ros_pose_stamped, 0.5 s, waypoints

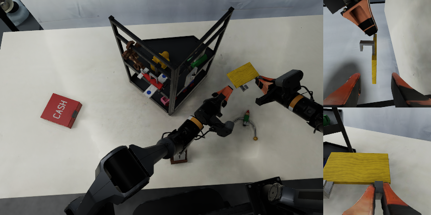R 379 -301 152, 77 43 -47, 43 -89 -12, 10. L 342 -175 156, 66 -75 -10, -1 12 -99, 40. Camera 73 59 874, 31 -2 -95, -8 -100 -1
right_pose: {position: {x: 0.3795, y: -0.3006, z: 0.1523}, orientation: {x: -0.840, y: -0.162, z: -0.491, w: 0.163}}
right_gripper: {position: 0.0098}
left_pose: {position: {x: 0.3423, y: -0.1751, z: 0.1557}, orientation: {x: -0.237, y: 0.703, z: -0.619, w: 0.259}}
left_gripper: {position: 0.0397}

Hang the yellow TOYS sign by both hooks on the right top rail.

right_gripper: {position: 0.0000}
left_pose: {position: {x: 0.3785, y: -0.2194, z: 0.1534}, orientation: {x: -0.235, y: 0.701, z: -0.620, w: 0.261}}
left_gripper: {position: 0.0400}
